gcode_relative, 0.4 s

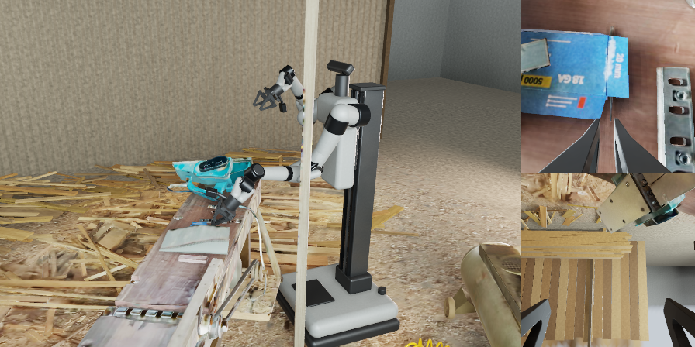R 282 -252 372, 80 0 -60, -1 100 -2, 89. L 617 193 26, 64 -16 -75, -28 -96 -4, 11. Camera 982 1775 818, -31 -89 -34, -94 33 0

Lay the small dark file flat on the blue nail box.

T2 G91 G1 X0.9 Y-0.9 Z-2.4 A-1.0 B-0.1 C0.0 S12.0
